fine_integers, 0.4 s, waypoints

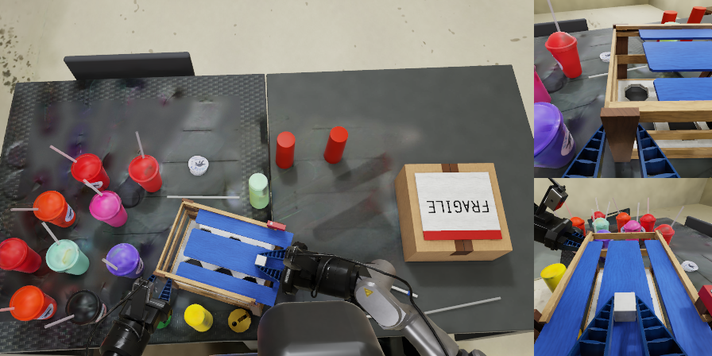R 312 41 192, 29 89 -35, 95 -31 0, 24. L 291 292 139, 86 -29 -42, -32 -95 1, 31. Camera 67 30 1308, 38 -1 -92, -3 -100 -1
31211,4062,19185,-17351,-12646,-11987,2396,29058,29159,13924,24772,-3963,15774,3100

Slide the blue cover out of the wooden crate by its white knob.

26217,-11321,19050,-17461,-12638,-11960,0,29073,29300,13926,24808,-3932,15806,0
